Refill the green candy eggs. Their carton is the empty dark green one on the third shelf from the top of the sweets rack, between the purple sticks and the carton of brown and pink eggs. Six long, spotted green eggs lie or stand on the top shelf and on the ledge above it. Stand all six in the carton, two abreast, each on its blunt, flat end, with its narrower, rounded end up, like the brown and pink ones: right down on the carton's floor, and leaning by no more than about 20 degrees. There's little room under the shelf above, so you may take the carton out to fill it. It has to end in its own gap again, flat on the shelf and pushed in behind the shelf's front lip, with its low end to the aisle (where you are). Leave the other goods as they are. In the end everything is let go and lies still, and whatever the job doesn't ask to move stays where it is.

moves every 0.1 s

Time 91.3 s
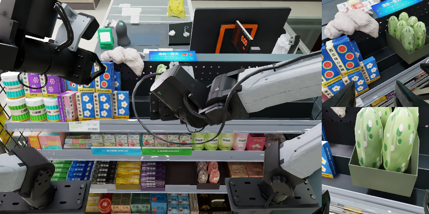C546 R510609363471558576596514525095 L461581357542567561584496447041

hold
hold
hold
hold
R500502505500501499500
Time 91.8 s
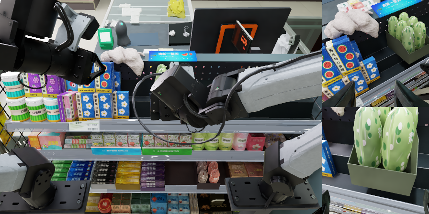C546 R510610363472559576596514525095 L461581357542567561584496447041

R500504509500503498500
R499507512499504496500
R498511513499504495500
R495512514498504494500
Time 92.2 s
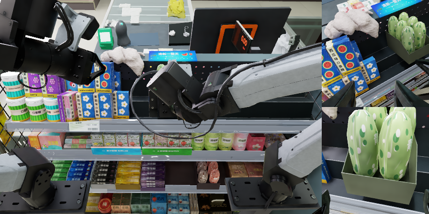C546 R510611367477560576597511521095 L461581357542567561584496447041

R492512514498503494500
R492511514499504495500
R497512513499504495500
R501510509499504496500
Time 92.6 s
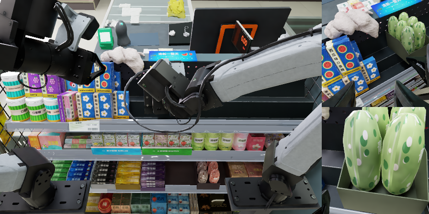C546 R508614371483563576598507517095 L461581357542567561584496447041

R503508509499506496500
R504507508499508496500
R506508507500507496500
R506509506500508496500
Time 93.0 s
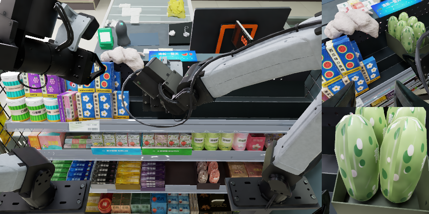C546 R508614373487564576599506512095 L461581357542567561584496447041

R507508507500508495500
R506508508500508495500
R507507508501508495500
R507506505501506495500
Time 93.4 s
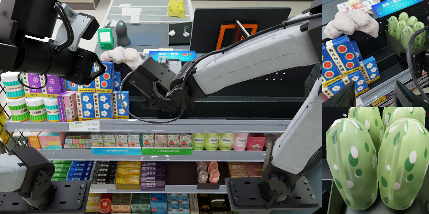C546 R508616375493565576600506505095 L461581357542567561584496447041

R506506504501504495500
R506505503501503495500
R506505503501502495500
R506505502501502496500
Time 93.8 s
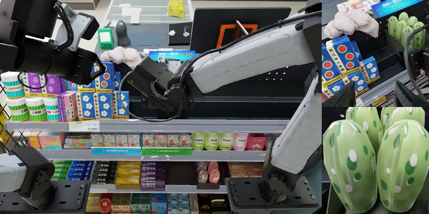C546 R508616376494565576600505503095 L461581357542567561584496447041

R506505502501502496500
R505505501501502496500
R505505501501502496500
R504504501501501496500
R503502501
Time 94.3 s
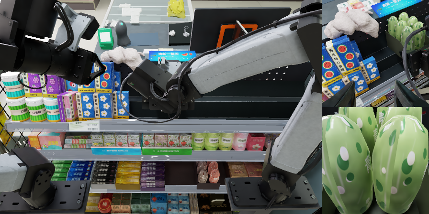C546 R509617376497565576600502502095 L461581357542567561584496447041

hold
hold
hold
hold
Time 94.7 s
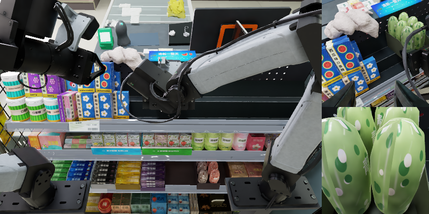C546 R510617376498564576600502501095 L461581357542567561584496447041

R500501499500500500495
R500501499500500500495
R500501499500500500490
R500501499500500500490
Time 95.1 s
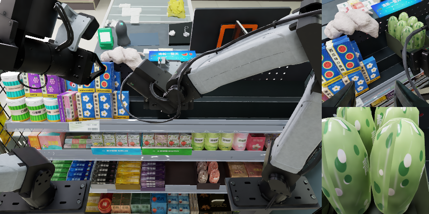C546 R510617376498564576600502501086 L461581357542567561584496447041

R500501500500500500490
R500501500500500500490
R500501500500500500495
R500501499500500500495
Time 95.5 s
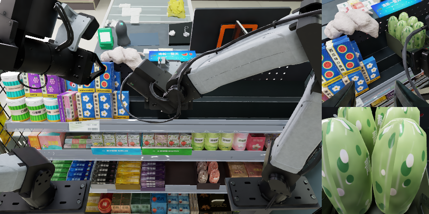C546 R510617376498564577600502501084 L461581357542567561584496447041

R505493493499501498495
R510485486498502496505
R510477478499502497500
R508471471500500500500
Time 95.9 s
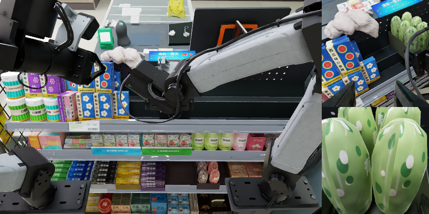C546 R511615374501565576600499500084 L461581357542567561584496447041

R507469465501498502500
R506470462502497504500
R508471461502498504500
R512472461503499503500
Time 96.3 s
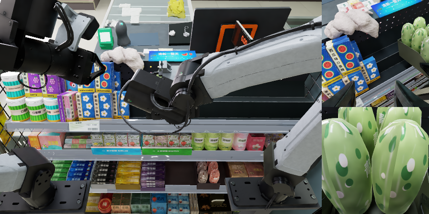C546 R511609359495567574600499507084 L461581357542567561584496447041

R515474464503501503500
R515474467505502503500
R514478471505503504500
R512481473506503505500
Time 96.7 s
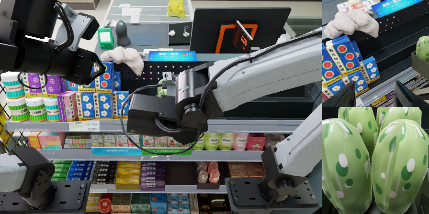C546 R513608346493568573599499511084 L461581357542567561584496447041

R511488476506503505500
R510493478506503505500
R508502481505503504500
R508511483505502502500
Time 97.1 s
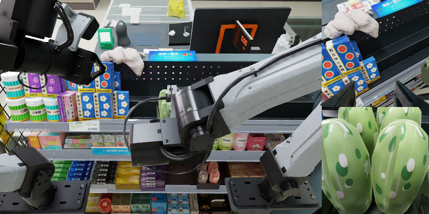C546 R513609337490568572599503511084 L461581357542567561584496447041

R508521486505502501500
R507527487505501500500
R504531488504501502500
R500533487503500503500
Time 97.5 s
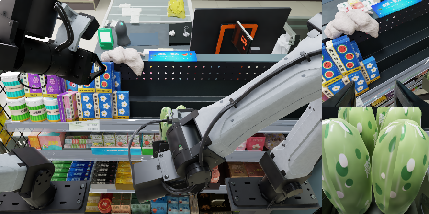C546 R515618332491567573599500512084 L461581357542567561584496447041

R500534488502500504500
R500535488502499504500
R501536489501499503500
R502537489
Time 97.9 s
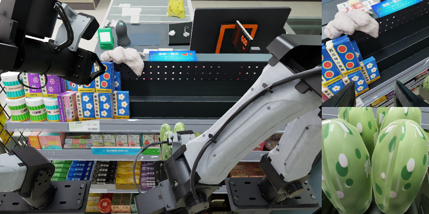C546 R515633327489567574599500514084 L461581357542567561584496447041

R503538491500499503500
R504538492500499503500
R506539493
R506539494499499502500
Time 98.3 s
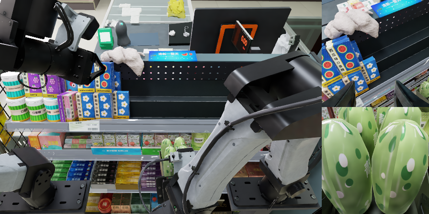C546 R516646324488567573599501516084 L461581357542567561584496447041

R508539495
R510539497499499502500
R510540498499498502500
R511540499
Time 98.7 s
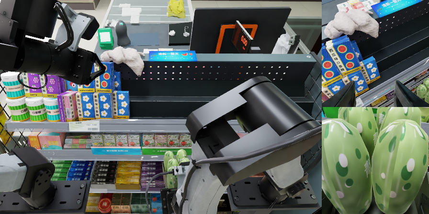C546 R519660323487568572599501517084 L461581357542567561584496447041

R511540500499498502500
R510540500499498502500
R511540500499498502500
R511540500500498502500
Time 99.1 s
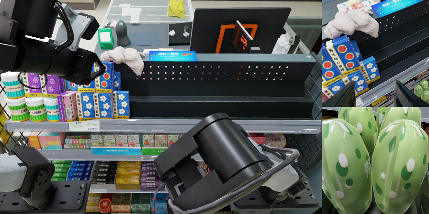C546 R523675323485569571598501519084 L461581357542567561584496447041

R511537500500498502500
R508531500
R505525499499498502500
R504513500
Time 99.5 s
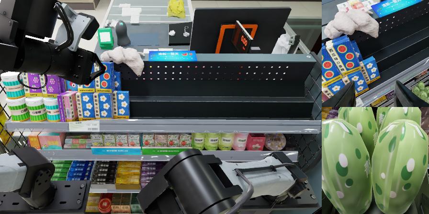C546 R524686323482569570598504521084 L461581357542567561584496447041

R507510501
R508509502
R510510503502499498500
R511508504503499497500
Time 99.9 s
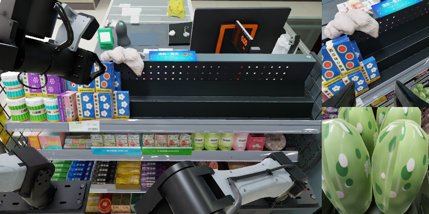C546 R524690322481570569597506521084 L461581357542567561584496447041

R510505504503499497500
R510505504503499497500
R510504505503499497500
R512504505503499497500
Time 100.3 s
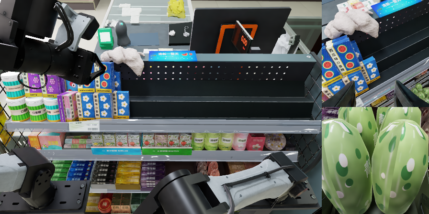C546 R525693322480570568597506522084 L461581357542567561584496447041

R511501505503500497500
R509499505503500497500
R508497505503500497500
R509496505503500497500
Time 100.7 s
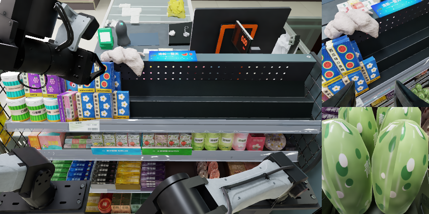C546 R524695321479570568597507522084 L461581357542567561584496447041

R511496506503500496500
R511495506503500496500
R511496506503500496500
R511496506503500496500
R509496505503499496500
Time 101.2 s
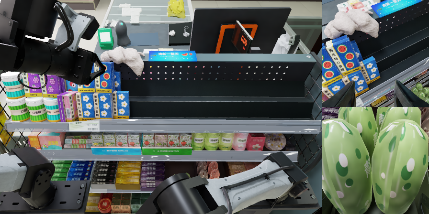C546 R526694322481570569597505522084 L461581357542567561584496447041

R506497504502499497500
R503498503
hold
hold
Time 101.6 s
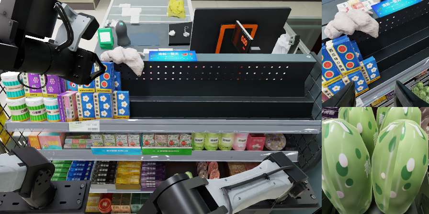C546 R528694323482570570597503522084 L461581357542567561584496447041

hold
R498500500
hold
R498500500
R498500500
R498500500
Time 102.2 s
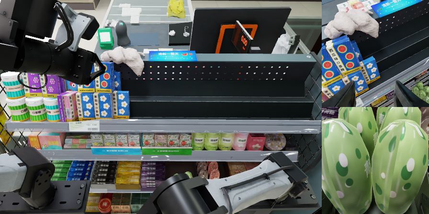C546 R528694323482570569597503523084 L461581357542567561584496447041

R498500500
R498500500
R494502505502500502507
R490505511504500503500
R488508517505501503500
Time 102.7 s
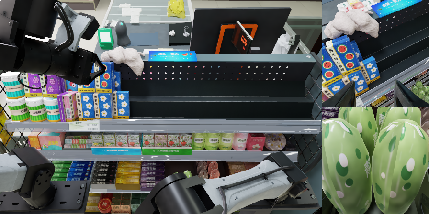C546 R527694325482568571597502523084 L461581357542567561584496447041

R487510520506501504500
R485510521506501504500
R484510521507501504500
R482510522507501504500
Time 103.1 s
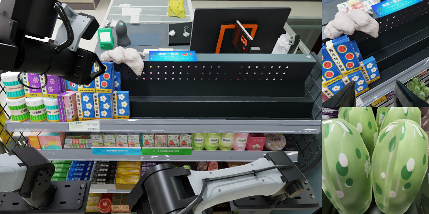C546 R527698333485563576598500519084 L461581357542567561584496447041

R481510524507501505500
R482510526507502505500
R482510527508502505500
R481510526508502505500
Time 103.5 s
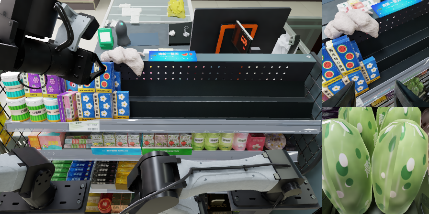C546 R526703341489558580599499514084 L461581357542567561584496447041

R480509525509501505500
R480508526509501506500
R481508527509501506500
R482508527509501506500
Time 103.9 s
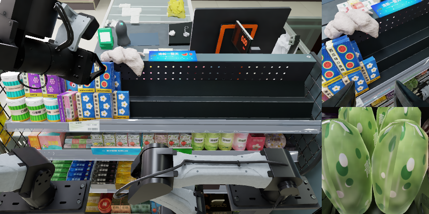C546 R525707349492553584599498511084 L461581357542567561584496447041

R481507527509501506500
R482507525508501507500
R483506524508501507500
R485507521507501507500
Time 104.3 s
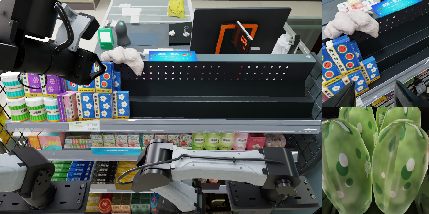C546 R525712356495548587599495509084 L461581357542567561584496447041

R486507518507501507500
R486508514505501507500
R487509510504501507500
R487511506501500507500
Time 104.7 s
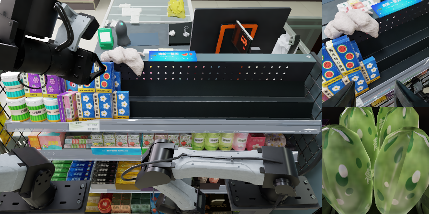C546 R525715360496543590600496506084 L461581357542567561584496447041

R488512502499499506500
R488508502499499507500
R488507501498499507500
R488506501497499506514
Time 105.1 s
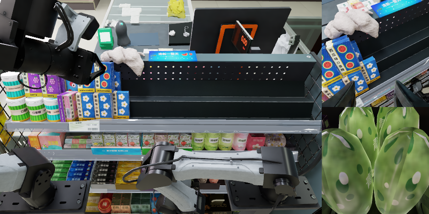C546 R525717360497541591600496506084 L461581357542567561584496447041

R489505500497498506514
R488505500497498506510
R488505500497498507500
R487504500497499507500
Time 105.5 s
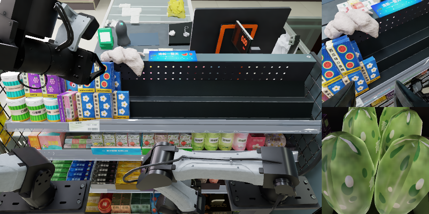C546 R525717361497541591600495506097 L461581357542567561584496447041

R488504500497499507500
R491501491496495503500
R492498483496491500500
R494495476497487497500
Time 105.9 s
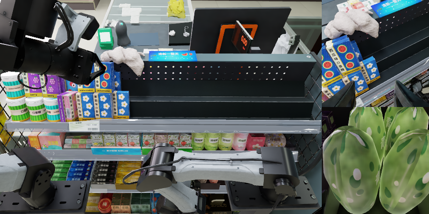C546 R524718359492543590599496510097 L461581357542567561584496447041

R495493472497485495500
R495490473497486497500
R495489476497489498500
R493489481498492500500
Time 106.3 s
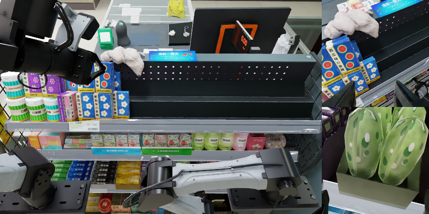C546 R525716351482546587596490525097 L461581357542567561584496447041

R489484479495495507500
R490478475492497512500
R494481480493499510500
R495489488495501508500
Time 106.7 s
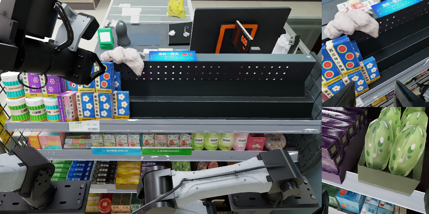C546 R522711345474548584595499531097 L461581357542567561584496447041

R496498495497502505500
R499499498498502502500
R498498498
R498498498
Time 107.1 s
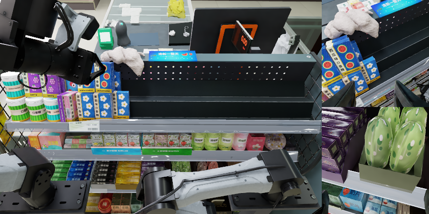C546 R522711344474549583596501529097 L461581357542567561584496447041

R497498498
R497498499
hold
hold
